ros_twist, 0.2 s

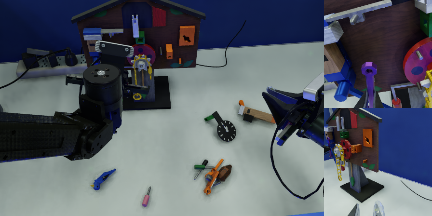R 370 -240 188, 77 63 8, 63 -77 0, 14. L 492 94 186, 99 1 -15, -3 -97 -26, 6. Camera -43 22 618, 68 -6 -73, -9 -100 0

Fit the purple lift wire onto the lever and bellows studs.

right_twist: {linear: {x: 0.000, y: 0.000, z: 0.000}, angular: {x: 0.00, y: 0.00, z: 0.00}}
right_gripper: {position: 0.013}
left_twist: {linear: {x: -0.007, y: -0.021, z: 0.036}, angular: {x: -0.28, y: -0.07, z: -0.02}}
left_gripper: {position: 0.000}
